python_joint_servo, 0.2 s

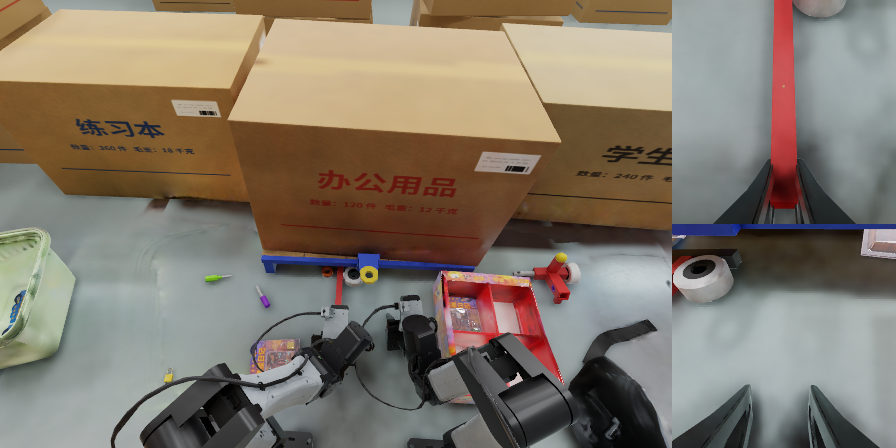R joints 24 93 10 48 9 10, 305 -93 18, 81 18 -56, 18 -98 -6, 41. L joints -44 75 21 -3 -25 -38, 241 62 28, 65 -4 -76, -1 -100 4, 16. Camera -57 55 863, 62 2 -79, 5 -100 1
right.servo_j([0.425, 1.629, 0.180, 0.845, 0.163, 0.180])
right.gripper.move(0.041)
left.servo_j([-0.776, 1.318, 0.375, -0.057, -0.440, -0.656])
left.gripper.move(0.016)

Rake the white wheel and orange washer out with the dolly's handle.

right.gripper.move(0.040)
left.servo_j([-0.950, 1.258, 0.341, -0.302, -0.531, -0.955])
left.gripper.move(0.000)
